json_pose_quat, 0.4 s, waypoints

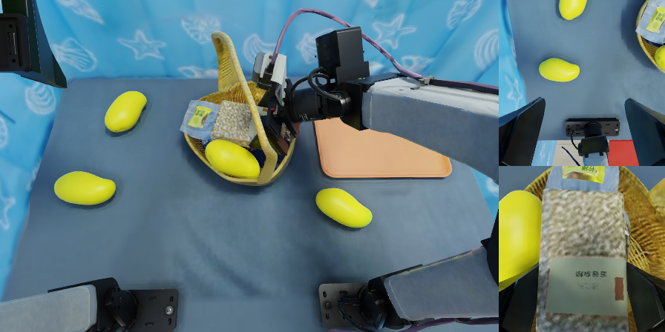R 337 -27 96, 17 86 -48, 98 -20 -1, 86. L 275 265 312, 47 -2 -88, -1 -100 2, 87. Camera 50 1 558, 39 -2 -92, -3 -100 1
{"right": {"position": [0.337, -0.027, 0.096], "rotation": [0.326, -0.665, -0.543, -0.395], "gripper": 0.086}, "left": {"position": [0.275, 0.265, 0.312], "rotation": [0.009, 0.971, -0.004, 0.240], "gripper": 0.087}}

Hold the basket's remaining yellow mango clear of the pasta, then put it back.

{"right": {"position": [0.336, -0.026, 0.092], "rotation": [0.328, -0.667, -0.541, -0.393], "gripper": 0.087}}
